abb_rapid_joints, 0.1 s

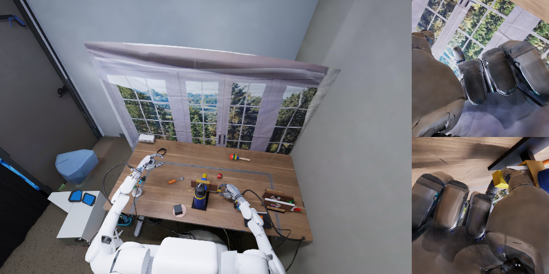R joints -60 -33 -15 -85 -19 22 8, 526 -137 58, 12 76 -63, -99 14 -1, 9, tips -40 -159 223, -38 -176 223, -17 -148 123, 4 -150 118, 19 -160 112. L joints 60 48 -2 -93 -18 -18 -12, 598 266 302, 29 -89 -34, 95 31 -1, 32, tips -69 139 224, -69 180 224, -34 144 124, -13 145 122, 3 152 113. Camera -98 -29 1280, 69 1 -72, 5 -100 4
T_ROB_R: MoveAbsJ [-59.5,-32.9,-14.9,-85.2,-19.4,21.8,7.9], vmax, fine, tool0;
T_ROB_R: g_MoveTo 9.5;
T_ROB_R: Set_thumb [-39.8,-158.8,222.8];
T_ROB_R: Set_index [-38.1,-176.0,222.7];
T_ROB_R: Set_middle [-16.6,-148.5,122.7];
T_ROB_R: Set_ring [3.7,-149.9,117.7];
T_ROB_R: Set_little [19.0,-160.1,111.9];
T_ROB_L: MoveAbsJ [59.6,47.9,-2.3,-92.7,-18.3,-18.3,-12.0], vmax, fine, tool0;
T_ROB_L: g_MoveTo 31.7;
T_ROB_L: Set_thumb [-69.3,139.0,223.9];
T_ROB_L: Set_index [-68.9,180.5,224.2];
T_ROB_L: Set_middle [-34.3,143.8,124.3];
T_ROB_L: Set_ring [-12.8,145.4,122.2];
T_ROB_L: Set_little [3.4,152.3,113.3];

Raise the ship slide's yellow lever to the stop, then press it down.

T_ROB_R: MoveAbsJ [-60.2,-33.3,-14.6,-86.4,-19.3,20.9,8.6], vmax, fine, tool0;
T_ROB_R: g_MoveTo 20.5;
T_ROB_R: Set_thumb [-39.8,-158.6,222.8];
T_ROB_R: Set_index [-37.9,-175.4,222.4];
T_ROB_R: Set_little [18.9,-160.2,111.9];
T_ROB_L: g_MoveTo 33.8;
T_ROB_L: Set_thumb [-69.4,139.1,223.9];
T_ROB_L: Set_index [-68.6,179.7,224.0];
